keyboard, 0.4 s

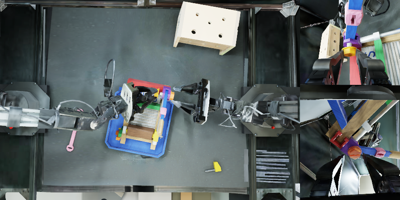R 98 700 50, -98 0 20, -18 -38 -91, 41. L 27 700 54, 80 44 40, -12 78 -61, 23. Camera 859, 2 100 5, 100 -2 0

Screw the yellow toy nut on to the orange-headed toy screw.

R> a1 L> x23
